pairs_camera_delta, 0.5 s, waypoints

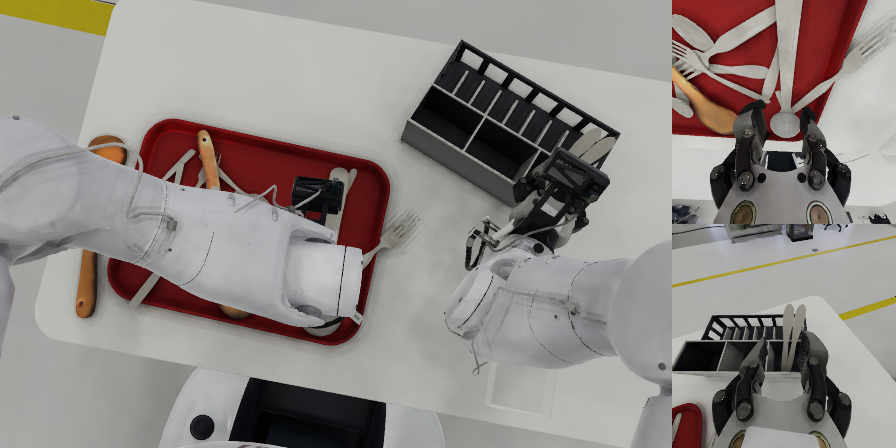R 311 -71 847, 51 -73 46, 84 53 -8, 44. L -20 62 933, 2 1 100, 99 11 -2, 44. Camera 998, 0 -17 -99

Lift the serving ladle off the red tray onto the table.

R: position x=-17 y=+22 z=-36 rotation rx=-0.1 ry=-0.2 rz=+0.2 grip=+1 | L: position x=+4 y=+2 z=+0 rotation rx=+0.9 ry=-0.1 rz=+0.3 grip=+1
